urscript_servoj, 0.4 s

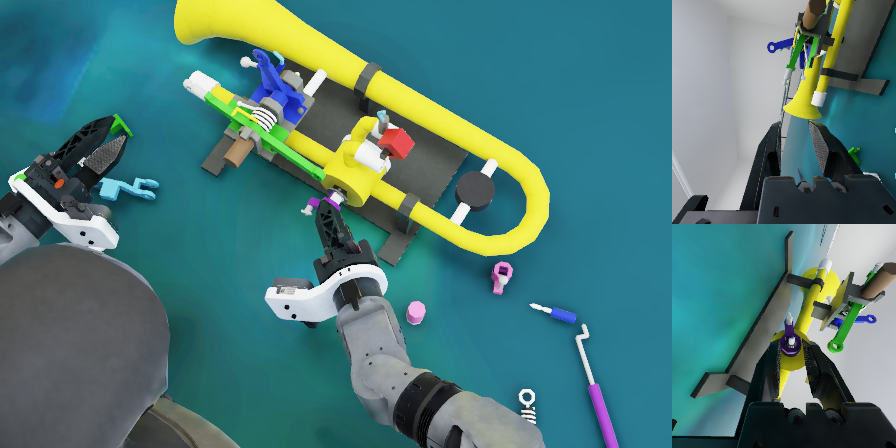R joints -56 -54 90 -16 -32 33 -12, 320 -32 74, 73 60 -32, 8 38 92, 22. L joints 8 78 -27 -23 15 8 37, 290 198 139, 96 -28 0, -6 -20 -98, 29. Camera 6 -175 949, 33 14 -93, 40 -92 0
servoj([-0.9719, -0.9394, 1.5719, -0.2734, -0.5662, 0.5782, -0.2018]) # right
rq_move(187) # right
servoj([0.1317, 1.3607, -0.4751, -0.4075, 0.2584, 0.1341, 0.6427]) # left
rq_move(164) # left

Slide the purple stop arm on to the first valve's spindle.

servoj([-0.9746, -0.9092, 1.5942, -0.3229, -0.6215, 0.7200, -0.1143]) # right
rq_move(243) # right
